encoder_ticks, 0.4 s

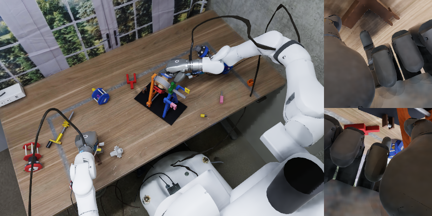R joints 34 -42 -147 -70 13 35 -38, 585 -111 94, 9 50 -86, -93 -27 -26, 27, tips -58 -136 235, -56 -171 236, -24 -130 145, -1 -129 144, 15 -131 138. L joints 72 54 -1 -106 44 -8 -23, 485 327 23, 1 -1 -100, 100 5 1, 33, tips -57 147 222, -57 189 221, -26 152 124, -7 162 127, 13 158 114. Camera -15 290 1093, 42 -27 -87, -54 -84 0
2439,1573,380,1252,2195,2450,1613,27,-58,-136,235,-56,-171,236,-24,-130,145,-1,-129,144,15,-131,138,2867,2662,2041,845,2554,1960,1784,33,-57,147,222,-57,189,221,-26,152,124,-7,162,127,13,158,114

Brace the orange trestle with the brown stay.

2439,1573,380,1252,2195,2450,1613,29,-58,-136,235,-56,-170,235,-24,-130,145,-1,-129,144,15,-132,138,2859,2655,2058,863,2564,1957,1799,34,-56,148,222,-57,189,221,-26,152,124,-7,162,127,13,158,114
